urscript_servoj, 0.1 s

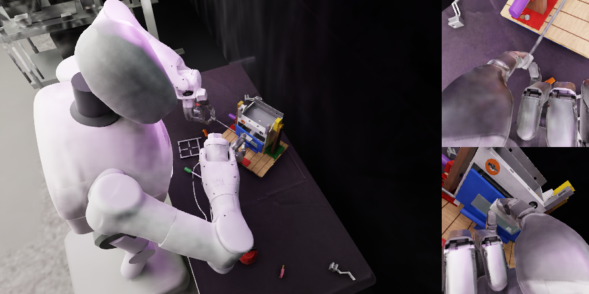R joints 72 -35 -4 105 70 -49 34, 467 27 142, 71 71 -5, 9 -2 100, 8, tips -44 -86 191, -43 -101 191, -27 -77 96, -7 -80 91, 11 -88 81. L joints 107 -61 -42 108 107 -45 5, 408 212 85, 72 -45 -54, -68 -29 -67, 6, tips -43 88 188, -44 103 189, -27 77 97, -6 80 92, 12 87 83. Camera 120 -559 1063, 22 52 -83, 92 -40 -1
servoj([1.2635, -0.6178, -0.0751, 1.8408, 1.2293, -0.8480, 0.5902]) # right
rq_move(235) # right
set_thumb([-0.044, -0.086, 0.191]) # right
set_index([-0.043, -0.101, 0.191]) # right
set_middle([-0.027, -0.077, 0.096]) # right
set_ring([-0.007, -0.080, 0.091]) # right
set_little([0.011, -0.088, 0.081]) # right
servoj([1.8593, -1.0568, -0.7247, 1.8767, 1.8684, -0.7780, 0.0794]) # left
rq_move(239) # left
set_thumb([-0.043, 0.088, 0.188]) # left
set_index([-0.044, 0.103, 0.189]) # left
set_middle([-0.027, 0.077, 0.097]) # left
set_ring([-0.006, 0.080, 0.092]) # left
set_little([0.012, 0.087, 0.083]) # left

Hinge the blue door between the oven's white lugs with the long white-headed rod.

servoj([1.2554, -0.6047, -0.0664, 1.8273, 1.2370, -0.8383, 0.5941]) # right
rq_move(255) # right
set_middle([-0.027, -0.077, 0.097]) # right
rq_move(255) # left
set_index([-0.044, 0.103, 0.190]) # left
